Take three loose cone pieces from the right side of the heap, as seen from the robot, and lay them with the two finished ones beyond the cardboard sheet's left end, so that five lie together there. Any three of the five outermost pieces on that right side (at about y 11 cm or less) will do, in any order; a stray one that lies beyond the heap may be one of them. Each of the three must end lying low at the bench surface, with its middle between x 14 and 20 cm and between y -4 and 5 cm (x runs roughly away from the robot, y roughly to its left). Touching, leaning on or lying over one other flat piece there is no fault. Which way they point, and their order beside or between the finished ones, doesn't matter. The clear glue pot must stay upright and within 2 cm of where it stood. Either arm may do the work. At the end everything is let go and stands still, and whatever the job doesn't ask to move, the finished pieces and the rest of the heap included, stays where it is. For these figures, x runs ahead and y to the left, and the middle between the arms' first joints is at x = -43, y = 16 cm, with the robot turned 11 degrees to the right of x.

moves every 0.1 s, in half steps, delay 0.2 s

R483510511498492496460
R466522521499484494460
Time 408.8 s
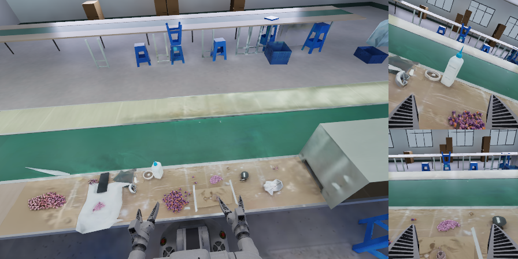C547 R544777360490535593599502510119e541740198 L421778349495535594592466518119e448737187

R455530532497478492460
R449532536497476490460
R453526536499478490460
R451528536497476488481
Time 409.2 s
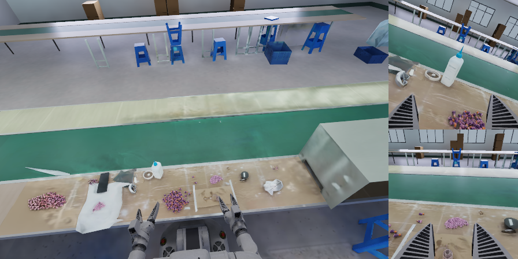C547 R536783365479539590597497524042e547749204 L421778349495535594592466518119e448737187

R447530537495474488500
R455524534497478490500
R453522534495478488500
R447528535493474485500
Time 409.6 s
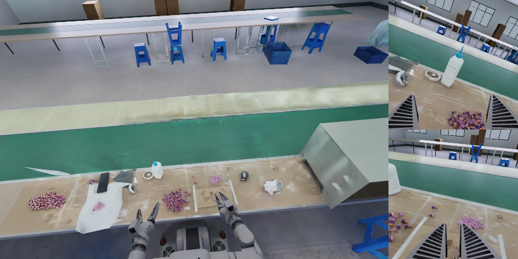C547 R526789371468543584591491540022e557761217 L421778349495535594592466518119e448737187

R461518531497480490500
R463518533495480490500
R449526534489474485500
R465512527495480490500
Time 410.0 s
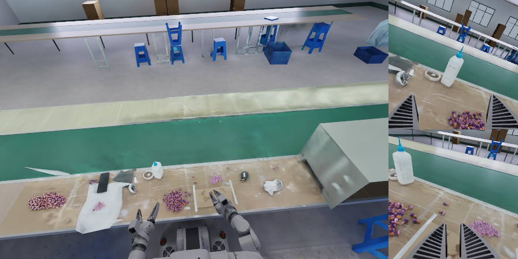C547 R516795376459550576583487554022e566769233 L421778349495535594592466518119e448737187

R469506531495480490500
R453520532487474487500
R450516540487472483500
R456508542488472481500
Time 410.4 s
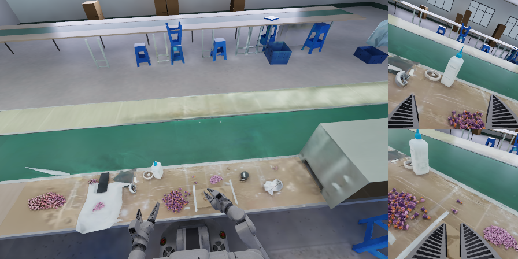C547 R506801381451560563571486569022e573773255 L421778349495535594592466518119e448737187

R458504541485472483500
R464500545485474483500
R468498545485476483500
R470494546485476483500
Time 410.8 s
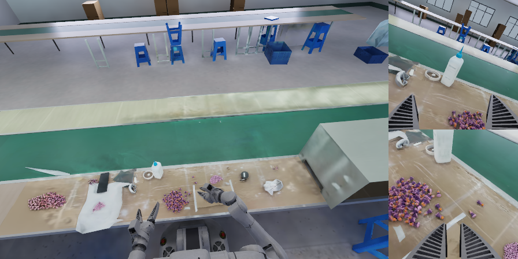C547 R495806385447573543553489584022e578770286 L421778349495535594592466518119e448737187

R470490544483478482500
R472488544484478480500
R470484542486478481500
R468480541485480483500
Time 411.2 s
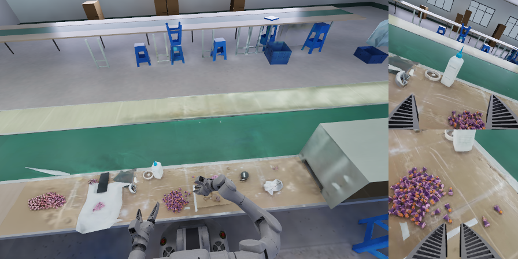C547 R488810388452585521535497594022e576758313 L421778349495535594592466518119e448737187

R465482535487480483500
R463484533487478483500e444408591
R463488529490478481500e433406580
R465484533494478479500
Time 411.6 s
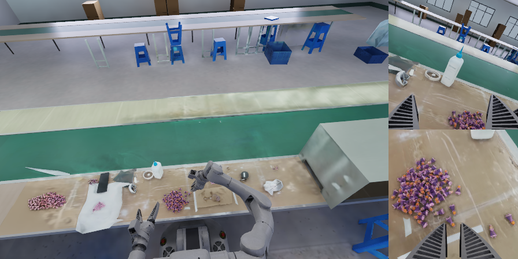C547 R482812390463593501520507598022e566743332 L421778349495535594592466518119e448737187

R462492521496476478500
R462500517498476476500
R465512509504478476500e408446524
R467516507508478479500e423456513
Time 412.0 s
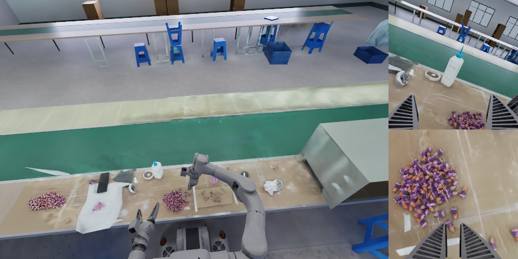C547 R477814392480598491506511599022e551730342 L421778349495535594592466518119e448737187

R475506510507484487500
R478506504507488491500
R488514501507492491500
R490514499507492493500e478484502
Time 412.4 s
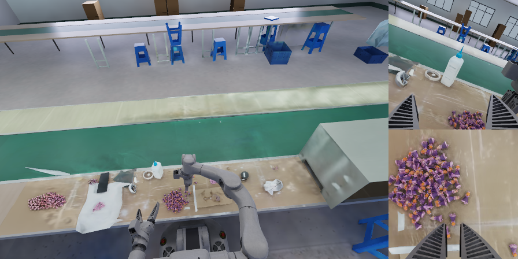C547 R473818393493600493495506600022e538724345 L421778349495535594592466518119e448737187

R492512501505494494500e484480505
R491498507504496496500
R493500505504496496500
R496508502504496496500
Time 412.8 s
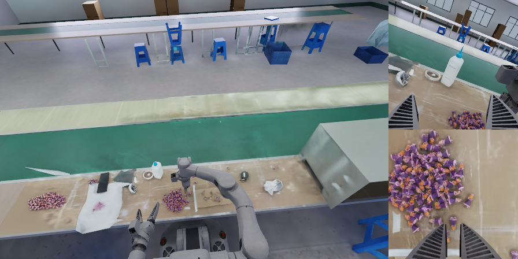C547 R472821393497600496491504600022e534723345 L421778349495535594592466518119e448737187

R496510502506496497500
R498510500506496497500e496490502
R498508496e496490502
R496496504
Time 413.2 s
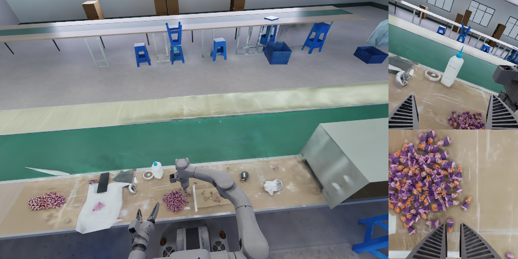C547 R471823392500600499489501599022e533722344 L421778349495535594592466518119e448737187

R498496502
R498498502
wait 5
R500506500500502500500
R498514498500504500500
R499518494
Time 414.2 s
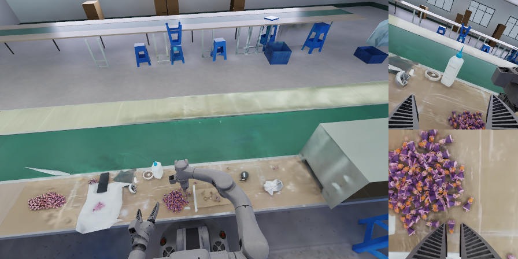C547 R471823393500600501488499599022e533722344 L421778349495535594592466518119e448737187

R499518490
R501518492
R501516494
R499516494
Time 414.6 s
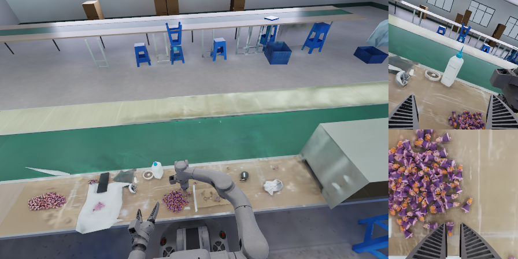C547 R471825393500600501490499599022e532723344 L421778349495535594592466518119e448737187

R499516494
R501512494e496498500
R500508496e498494502
hold
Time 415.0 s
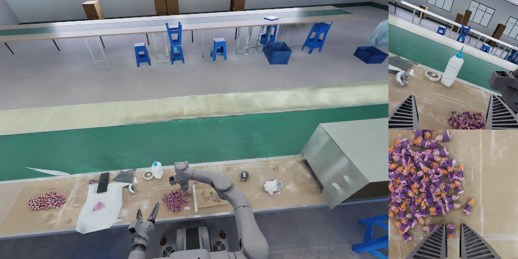C547 R471828392500600500490500599022e531724344 L421778349495535594592466518119e448737187

hold
hold
hold
R502502500500500500478
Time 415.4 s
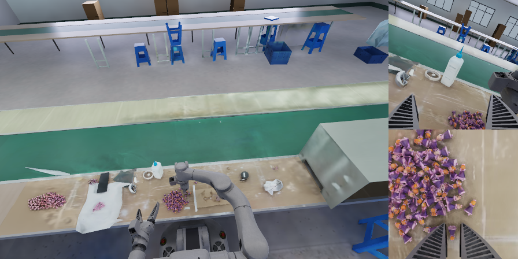C547 R470828392500600500490500599022e531723344 L421778349495535594592466518119e448737187

R502502500500500500478
R500502500498500500489
R500500498498500500489
R500500498500500500489
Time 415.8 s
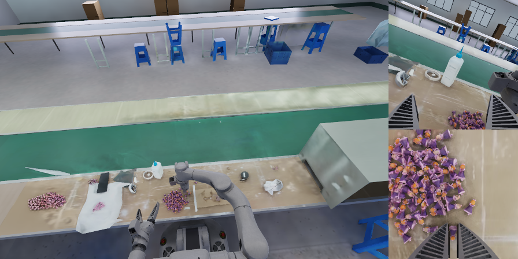C547 R470828392500600500490500599013e531723344 L421778349495535594592466518119e448737187

hold
hold
hold
hold
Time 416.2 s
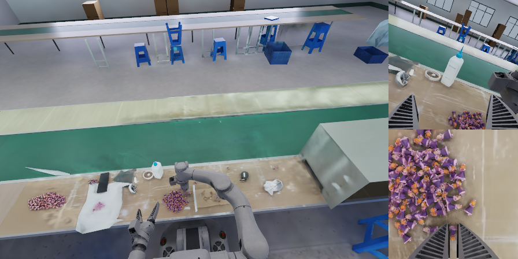C547 R470828392500600500489500599013e531723344 L421778349495535594592466518119e448737187

R502486502
R503472506
R515456539506492503490
R526448571510484505490
R531470583510484505490
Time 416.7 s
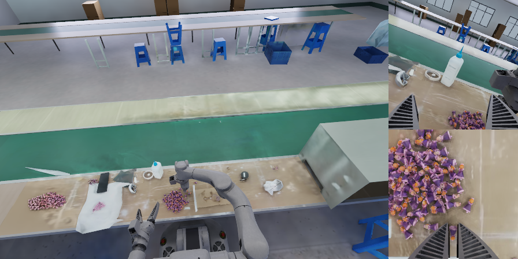C547 R471824395499600501488499599013e533721345 L421778349495535594592466518119e448737187

R528492575510486505490
R523504558508488503490
R517504540504492500490
R514514527502494500490
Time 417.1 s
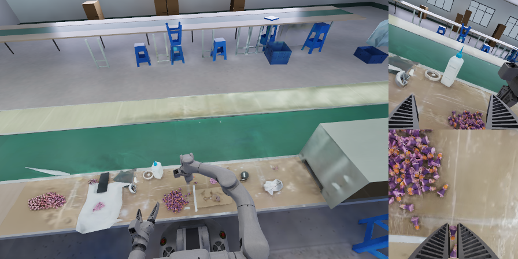C547 R476820409496600507477492597013e538718346 L421778349495535594592466518119e448737187

R510522519502494502490
R509524515
R509520515502496500490
R505516508
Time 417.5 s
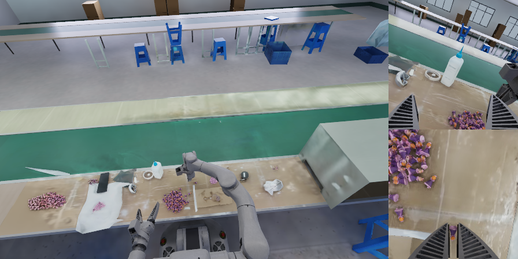C547 R478822415494599509474490596013e538720346 L421778349495535594592466518119e448737187

R504516502
R504516502
R504516500
R504516500e496500500
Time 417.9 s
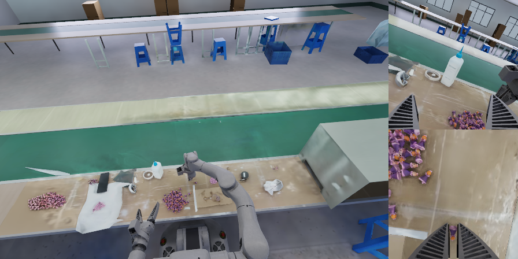C547 R479824416494599509473489596013e537721345 L421778349495535594592466518119e448737187

R504518500
R497504506
R498500504
hold
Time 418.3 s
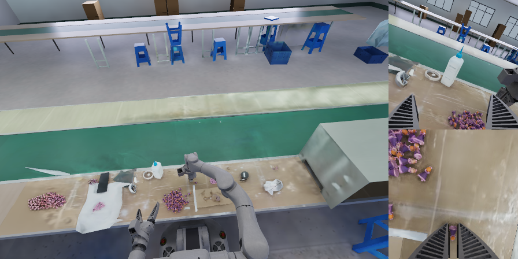C547 R479827416494599509473489596013e537722345 L421778349495535594592466518119e448737187

hold
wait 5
R500502498500498500514
R500500500500498500511
R501486494500498500509
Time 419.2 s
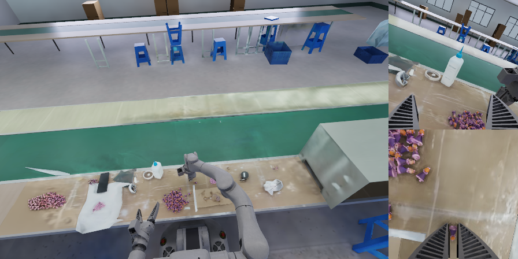C547 R479827416494599509472489596013e537722345 L421778349495535594592466518119e448737187

R501472490
R499466470498494498500
R497466447496490496500
R497468438494488495500
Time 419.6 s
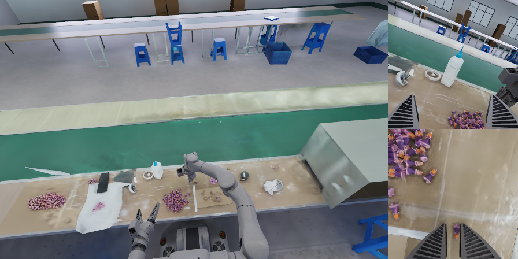C547 R479824412495600508470491595022e540719346 L421778349495535594592466518119e448737187

R497480440494488495500
R499492446496490496500
R498498452496492498500
R497496464496494498500
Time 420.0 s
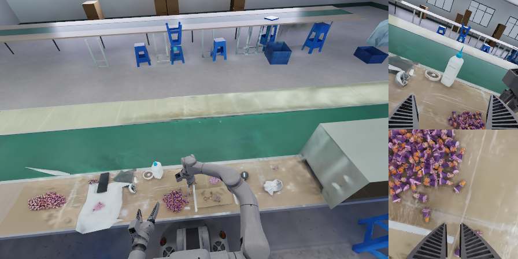C547 R478822399498600503461496592022e544714348 L421778349495535594592466518119e448737187

R498496474498494498500
R499496486
R499500490
R499502490500498500500
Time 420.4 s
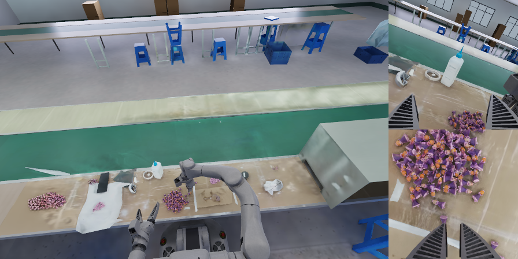C547 R478822392499600501457499590022e545713348 L421778349495535594592466518119e448737187

R499502488
R499502490498498498500e496488502
R499502490e494488501
R492496497
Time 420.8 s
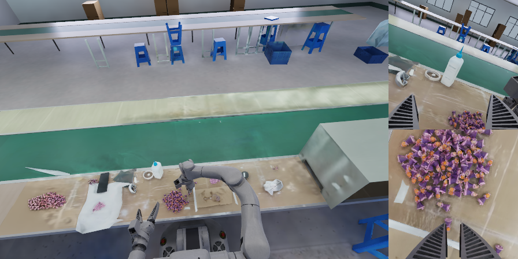C547 R479824389500600500456500590022e546713348 L421778349495535594592466518119e448737187

R495500493500498500500
R499500494
R498500496
hold
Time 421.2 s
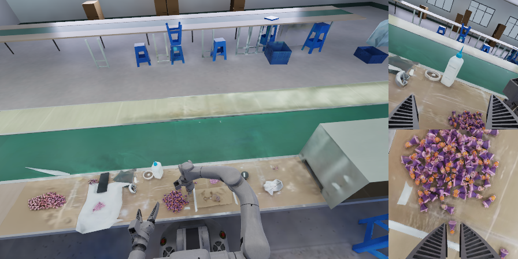C547 R478824388500600500455500589022e545712348 L421778349495535594592466518119e448737187

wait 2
R500504498500504500500
R498508500500508500500
R498512498
R496512498
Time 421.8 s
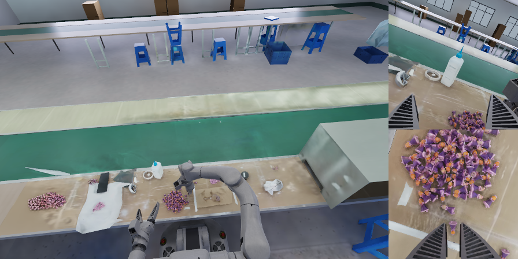C547 R478825388501600500457500590022e545712348 L421778349495535594592466518119e448737187

R496512498
R498510500
R498508500
R498508500
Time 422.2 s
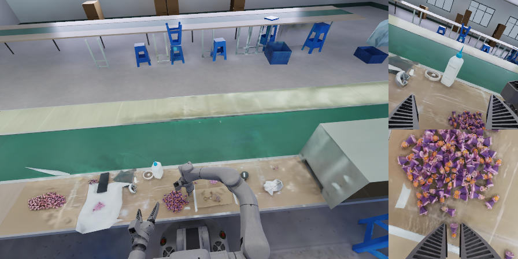C547 R478827388501600500458501591022e544714348 L421778349495535594592466518119e448737187

R498506500
R498506502
R498504502
hold
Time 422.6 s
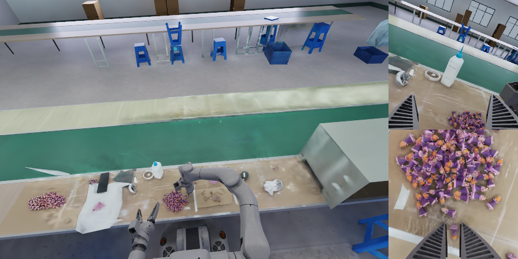C547 R478828388501600500459501591022e544715347 L421778349495535594592466518119e448737187

hold
hold
R500500502500500500479
R500500502500500500479
R500500500500500500489
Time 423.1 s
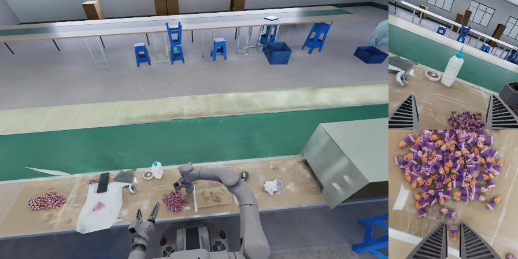C547 R477828388500600500459500591013e544715347 L421778349495535594592466518119e448737187

R500500498500500500489
R500500498500500500489
hold
hold
hold
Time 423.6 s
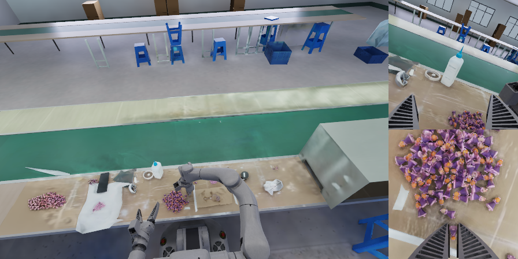C547 R477828388500600500458500591013e544714348 L421778349495535594592466518119e448737187

hold
R504486504500498500490
R505472508502494500490
R512462527504480500490
R519460540504468498490
R518466546506464499490
R518472548506464499490
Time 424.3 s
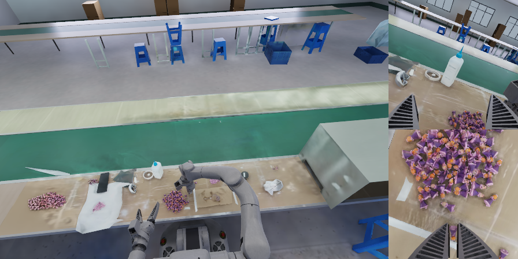C547 R480823391501600501447500585013e546711348 L421778349495535594592466518119e448737187

R520480546506464499490
R520486546506466499490
R522490544504466498490
R522494544504464498490
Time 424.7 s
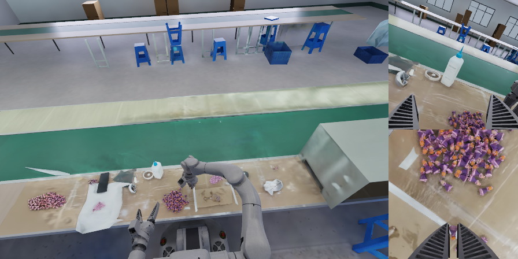C547 R484820400502600506427497568013e549708348 L421778349495535594592466518119e448737187

R522498544506464499490
R520502542506464501490
R521508540504466498490
R519514534502470498490e484512499
